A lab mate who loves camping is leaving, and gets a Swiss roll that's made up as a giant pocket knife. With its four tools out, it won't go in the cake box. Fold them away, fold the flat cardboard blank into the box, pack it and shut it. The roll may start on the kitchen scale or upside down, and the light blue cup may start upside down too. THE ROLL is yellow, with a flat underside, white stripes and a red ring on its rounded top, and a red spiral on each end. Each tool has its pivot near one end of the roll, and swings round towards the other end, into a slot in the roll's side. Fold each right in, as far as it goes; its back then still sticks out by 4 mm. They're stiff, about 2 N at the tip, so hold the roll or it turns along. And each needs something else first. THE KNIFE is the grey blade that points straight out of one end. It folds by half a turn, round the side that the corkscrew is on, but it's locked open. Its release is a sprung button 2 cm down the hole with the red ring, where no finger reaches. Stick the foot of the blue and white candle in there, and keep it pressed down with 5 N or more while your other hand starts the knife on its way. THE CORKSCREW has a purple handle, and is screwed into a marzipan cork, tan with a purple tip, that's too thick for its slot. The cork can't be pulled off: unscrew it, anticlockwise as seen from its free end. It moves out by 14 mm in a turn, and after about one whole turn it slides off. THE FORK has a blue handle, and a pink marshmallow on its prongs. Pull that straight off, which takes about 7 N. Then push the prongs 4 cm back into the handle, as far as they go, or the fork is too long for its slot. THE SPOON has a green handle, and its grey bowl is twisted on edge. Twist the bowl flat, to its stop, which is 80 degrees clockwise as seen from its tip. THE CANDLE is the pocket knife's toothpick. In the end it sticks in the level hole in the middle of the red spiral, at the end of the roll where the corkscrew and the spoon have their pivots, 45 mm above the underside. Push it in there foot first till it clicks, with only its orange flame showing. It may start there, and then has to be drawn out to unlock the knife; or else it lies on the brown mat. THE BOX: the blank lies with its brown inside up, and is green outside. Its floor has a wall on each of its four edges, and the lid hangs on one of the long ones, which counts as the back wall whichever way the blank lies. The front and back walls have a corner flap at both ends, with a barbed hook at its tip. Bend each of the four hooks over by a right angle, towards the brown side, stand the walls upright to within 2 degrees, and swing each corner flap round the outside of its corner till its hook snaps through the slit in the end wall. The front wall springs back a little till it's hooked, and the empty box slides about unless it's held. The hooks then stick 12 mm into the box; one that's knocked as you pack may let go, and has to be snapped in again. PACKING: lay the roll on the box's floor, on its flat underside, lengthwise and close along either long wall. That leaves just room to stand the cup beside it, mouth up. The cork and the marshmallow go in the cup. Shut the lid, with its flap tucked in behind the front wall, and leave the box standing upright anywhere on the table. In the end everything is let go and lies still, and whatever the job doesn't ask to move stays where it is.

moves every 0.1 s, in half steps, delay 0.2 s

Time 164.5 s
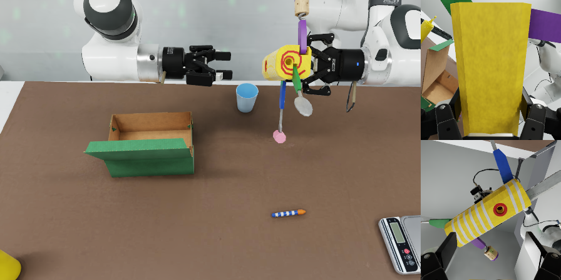C553 R515630402600503499501514599087e421586511 L542628399400500501500429570069e616586511

R519478484629500493500
R519478484629500493500
R537478487592500493500
R551478486555500494500
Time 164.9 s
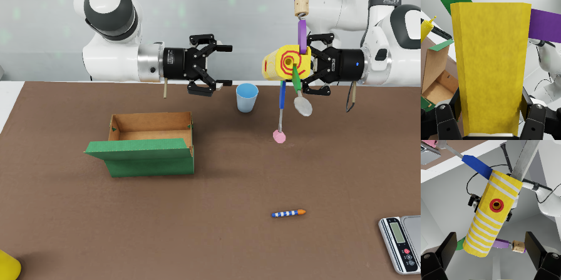C553 R516630401600503499502455589087e421586511 L542628399400500501500429570069e616586511

R561478486526498493500
R556480487515498494500
R551478486511498493500
R545478483509498492500
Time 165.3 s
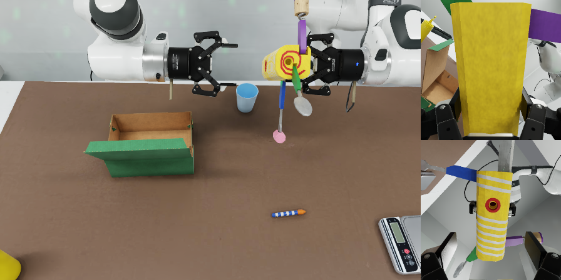C553 R519630402600503498503433574087e421586510 L542628399400500501500429570069e616586511

R544476485508498494500
R544478485508498494500
R544476485508498494500
R544476488508498494500
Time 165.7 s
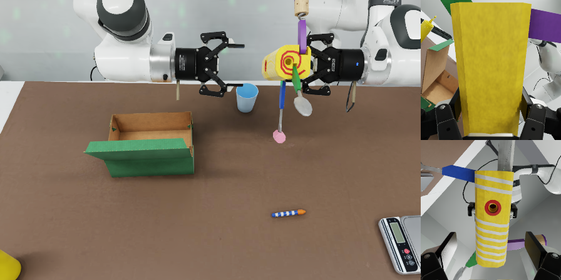C553 R523630401600503499503432573087e421586508 L542628399400500501500429570069e616586511

R543476486508498494500
R537476487508498494500
R530476486507498495500
R527476486507498495500
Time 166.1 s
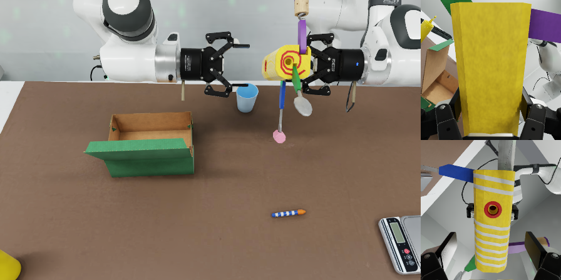C553 R526630401600503499502431573087e421586507 L542628399400500501500429570069e616586511

R524478487507500495500
R523478488507498495500
R525478489507498495500
R525478489508498494500
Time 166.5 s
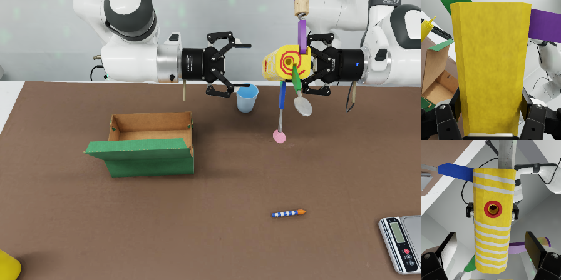C553 R526630401600503499503431573087e421586506 L542628399400500501500429570069e616586511

R525478489508498494500
R525478489507498495500
R523478491507498495500
R523478491507498495500
R523478491507498495500
R523478491507498495500
R523478491507498495500
R522480490505498494500
R515486489504500495500
R506494492
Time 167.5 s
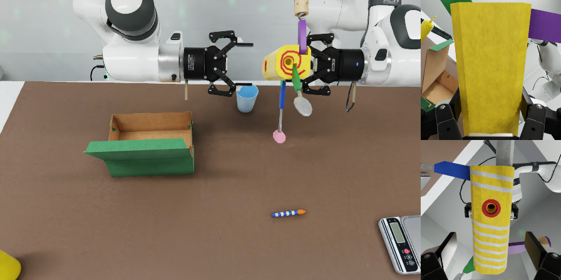C553 R528628401600502499502430572087e421586506 L542628399400500501500429570069e616586511

R502498494
hold
hold
hold
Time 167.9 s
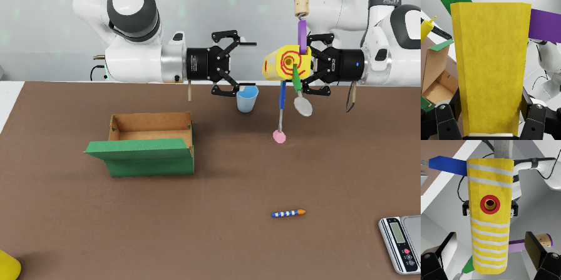C553 R529628400600500500500429571087e420587504 L542628399400500501500429570069e616586511

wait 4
R510500501
R523500501
R534500500
R543502499
R541502498
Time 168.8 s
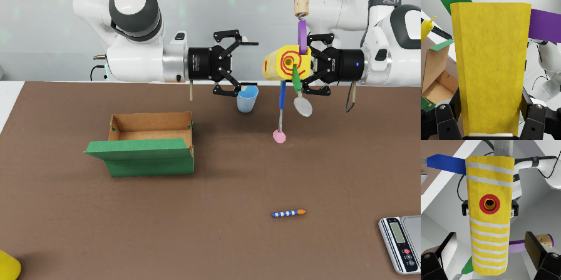C553 R531627400600500499501429571087e421587503 L542628399400500501500429570069e616586511

R535502496
R528500495
R516500493
R514500493
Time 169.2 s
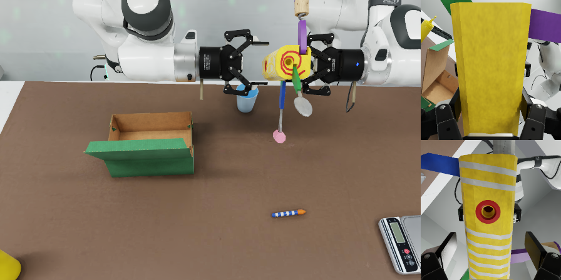C553 R537627400600501499501429570087e421587501 L542628399400500501500429570069e616586511

R514500496
R518502497
R520502498
R515502497
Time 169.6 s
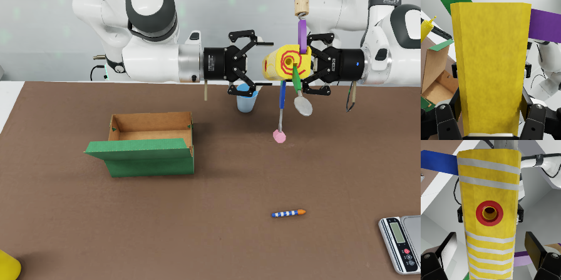C553 R539627400600500499501428570087e421587499 L542627399400500501500429570069e616586511

R510500498
R504500495
R501500496
hold
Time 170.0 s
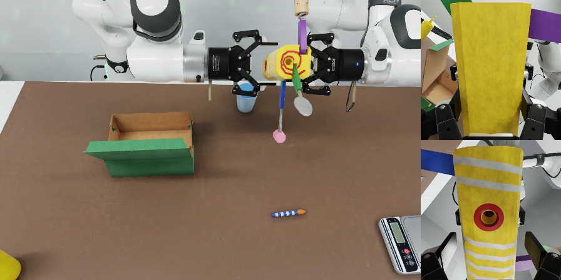C553 R542627400600501499501428569087e421588498 L542628399400500501500429570069e616586511

R500502497496498499460
R500502497496498499460
R501502498496498499460
R500502500494498500460
